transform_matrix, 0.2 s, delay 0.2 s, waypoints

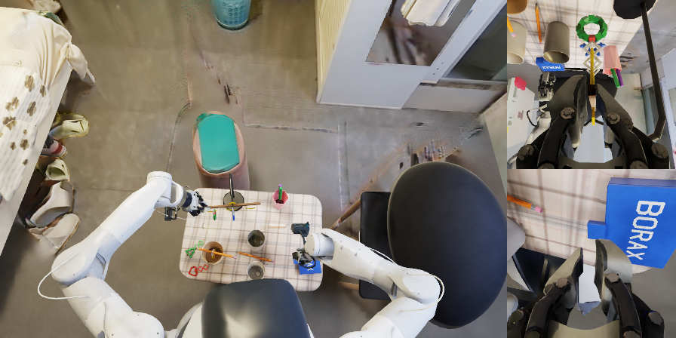R 322 -182 81, -3 21 -98, 13 -97 -21, 11. L 455 198 246, 8 -50 -87, 99 15 0, 8. Camera 77 6 1433, 42 2 -91, 7 -100 2
right matrix: 0.990 0.135 -0.030 0.322 0.138 -0.968 0.210 -0.182 -0.001 -0.213 -0.977 0.081; gripper: 0.011
left matrix: -0.133 0.988 0.077 0.455 0.855 0.154 -0.495 0.198 -0.501 0.000 -0.865 0.246; gripper: 0.008

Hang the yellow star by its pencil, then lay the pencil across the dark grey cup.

right matrix: 0.979 0.206 0.001 0.318 0.199 -0.947 0.252 -0.158 0.053 -0.247 -0.968 0.092; gripper: 0.010
left matrix: -0.136 0.988 0.070 0.455 0.856 0.152 -0.494 0.198 -0.499 -0.007 -0.867 0.246; gripper: 0.000
